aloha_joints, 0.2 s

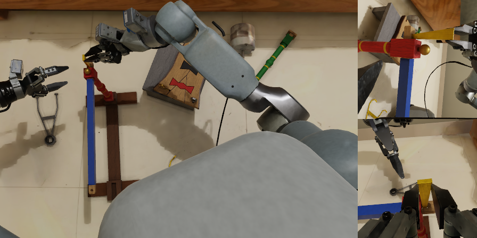R joints -37 77 4 88 -1 -36 -56, 531 104 369, 26 82 -50, 94 -34 -6, 16. L joints -29 -52 131 -59 -139 32 73, 513 175 350, 6 -93 -35, -5 -36 93, 101. Camera 93 13 1203, 20 -9 -98, -41 -91 0
[-0.507, -0.908, 2.281, -1.031, -2.423, 0.564, 1.282, 0.99, -0.647, 1.341, 0.066, 1.534, -0.012, -0.630, -0.975, 0.16]

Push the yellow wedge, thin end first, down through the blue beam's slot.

[-0.507, -0.908, 2.281, -1.031, -2.423, 0.564, 1.282, 1.00, -0.641, 1.326, 0.043, 1.534, 0.023, -0.626, -0.947, 0.00]
